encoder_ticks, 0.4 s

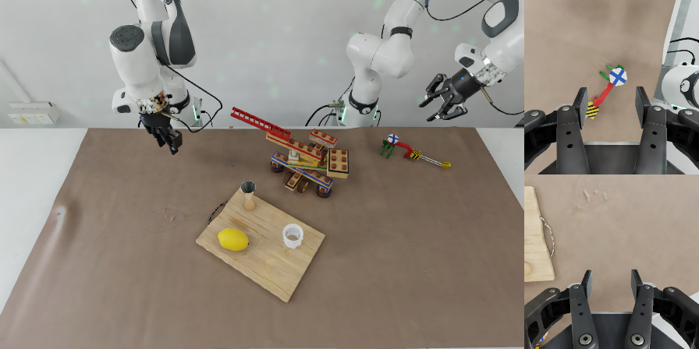R joints 2 -19 8 -131 3 112 46, 445 -316 219, -1 0 -100, -60 -80 0, 50. L joints -46 -47 49 -132 11 91 66, 341 469 258, -14 -35 -92, -94 -25 24, 50. Camera 1043 -50 897, -59 1 -81, 1 100 1
2070,1837,2139,563,2080,3326,2575,50,1530,1514,2604,544,2178,3080,2796,50

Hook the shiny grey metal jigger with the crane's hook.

2070,1837,2139,563,2080,3326,2575,50,1479,1415,2780,489,2344,3118,3144,50
